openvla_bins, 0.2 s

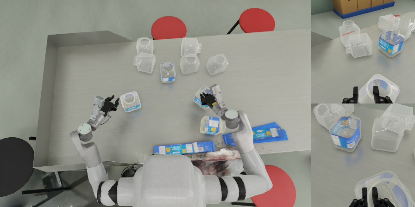R 281 -50 1177, -38 -52 76, 88 -45 14, 9. L -231 -25 1121, 43 -66 61, 89 44 -15, 27. Camera 1279, -1 -32 -95

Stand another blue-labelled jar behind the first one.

125 127 128 128 127 123 0 128 128 128 128 128 128 103
